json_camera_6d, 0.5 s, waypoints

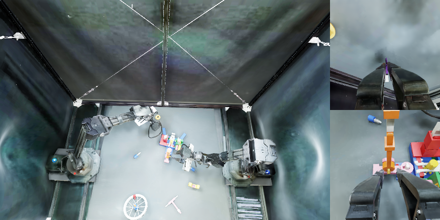R 55 274 1188, -85 1 53, 25 -87 42, 18. L -147 55 1328, -23 26 94, -71 62 -34, 2. Camera 1269, 3 -43 -90
{"right": {"position": [0.055, 0.274, 1.188], "rotation": [-0.465, -0.490, -0.737, 0.249, -0.871, 0.423], "gripper": 0.018}, "left": {"position": [-0.147, 0.055, 1.328], "rotation": [0.669, 0.742, -0.040, -0.706, 0.619, -0.343], "gripper": 0.002}}

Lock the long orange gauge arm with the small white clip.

{"right": {"position": [0.057, 0.272, 1.184], "rotation": [-0.466, -0.492, -0.735, 0.249, -0.870, 0.425], "gripper": 0.018}, "left": {"position": [-0.124, 0.094, 1.165], "rotation": [0.611, 0.776, 0.158, -0.748, 0.631, -0.207], "gripper": 0.000}}
